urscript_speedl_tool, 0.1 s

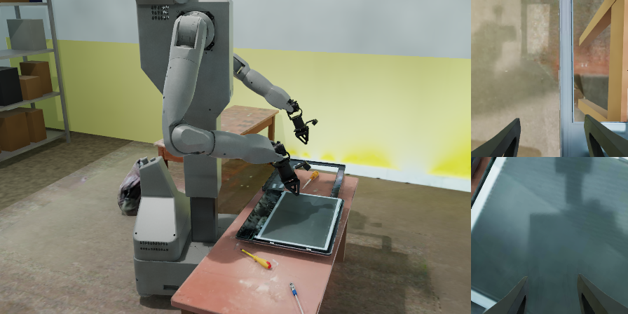R 261 782 1706, 44 90 5, 11 1 -99, 42. L 408 765 2364, 41 90 -13, -31 1 -95, 57. Base. Camera 893, 0 34 94, 100 0 0

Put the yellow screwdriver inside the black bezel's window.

speedl(in_tool([-0.116, 0.278, -0.058, -0.36, -0.06, 0.61]), a=5) # right
rq_move(134) # right
speedl(in_tool([0.000, 0.000, 0.000, 0.00, 0.00, 0.00]), a=5) # left
rq_move(89) # left
set_base([0.000, 0.000, 0.00])
